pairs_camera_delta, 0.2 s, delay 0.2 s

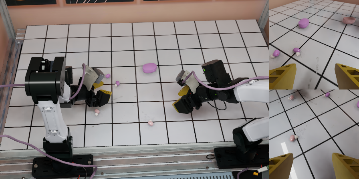R 158 36 1355, -74 20 64, 42 -62 67, 60. L -112 -2 1418, 78 -13 61, 55 60 -58, 54. Camera 1124, 0 -67 -74

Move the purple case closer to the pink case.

R: position x=-40 y=-20 z=+27 rotation rx=+0.8 ry=+3.7 rz=+5.9 grip=+1 | L: position x=+41 y=-45 z=+52 rotation rx=+0.9 ry=-2.3 rz=+0.0 grip=+1
